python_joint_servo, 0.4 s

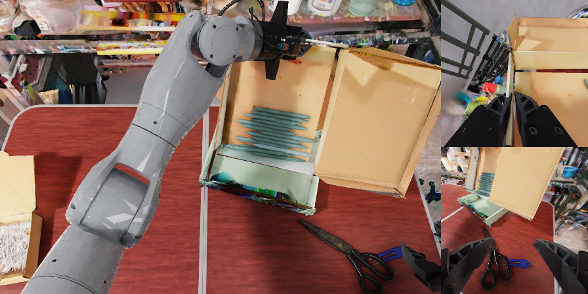R joints -130 -76 151 -121 9 28 71, 250 -416 166, 75 29 -59, 35 -94 -1, 79. L joints 24 -97 -57 -46 31 -11 -53, 635 -190 331, 39 -82 -42, -61 11 -78, 4. Camera 103 -4 835, 48 0 -88, 0 -100 0
right.servo_j([-2.275, -1.330, 2.636, -2.114, 0.151, 0.496, 1.242])
right.gripper.move(0.079)
left.servo_j([0.421, -1.697, -1.001, -0.807, 0.533, -0.195, -0.931])
left.gripper.move(0.004)

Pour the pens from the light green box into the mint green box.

left.servo_j([0.436, -1.691, -0.994, -0.818, 0.556, -0.238, -0.865])
left.gripper.move(0.000)
